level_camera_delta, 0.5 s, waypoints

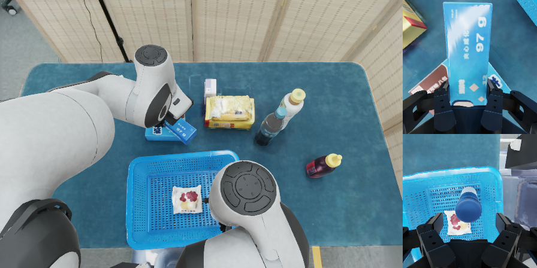R 63 631 45, 1 100 -1, -3 -1 -100, 76. L -106 752 349, -1 100 1, -64 0 -77, 46. Camera 854, 1 93 36, 100 -1 0

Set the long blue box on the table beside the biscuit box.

R500500500500500500501 L504483495498500499460
